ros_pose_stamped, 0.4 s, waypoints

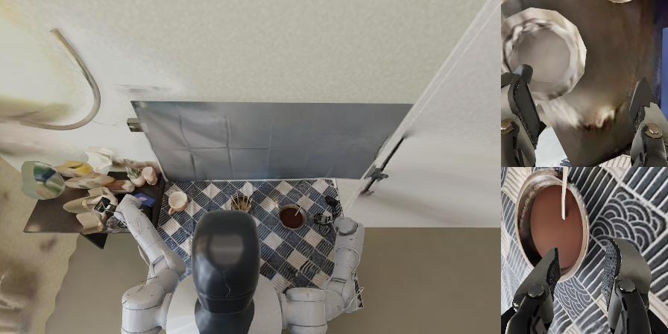R 490 -424 87, 54 49 -68, -6 -79 -61, 36. L 476 556 147, 26 47 -84, 93 -36 8, 74. Camera -105 -49 1424, 56 -3 -82, -1 -100 3
right_pose: {position: {x: 0.4901, y: -0.4236, z: 0.0868}, orientation: {x: -0.910, y: 0.118, z: -0.258, w: 0.303}}
right_gripper: {position: 0.0361}
left_pose: {position: {x: 0.4759, y: 0.5564, z: 0.1471}, orientation: {x: -0.786, y: -0.550, z: -0.254, w: 0.124}}
left_gripper: {position: 0.0742}

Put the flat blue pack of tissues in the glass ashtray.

right_pose: {position: {x: 0.4901, y: -0.4235, z: 0.0866}, orientation: {x: -0.910, y: 0.118, z: -0.258, w: 0.303}}
right_gripper: {position: 0.0347}
left_pose: {position: {x: 0.5758, y: 0.4682, z: 0.1517}, orientation: {x: -0.802, y: -0.520, z: -0.248, w: 0.158}}
left_gripper: {position: 0.0750}
